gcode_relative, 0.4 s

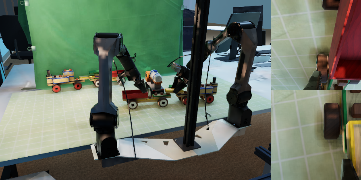R 264 -129 84, 9 56 -83, 99 -16 0, 31. L 297 45 100, -9 -48 -88, 99 -16 -1, 72. Camera -689 424 499, 88 -31 -36, -33 -94 0

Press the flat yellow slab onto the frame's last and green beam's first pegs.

T1 G91 G1 X-0.3 Y2.3 Z-2.2 A-2.2 B0.0 C-0.1 S19.3
T2 G91 G1 X0.0 Y0.0 Z0.0 A0.0 B0.0 C0.0 S73.3
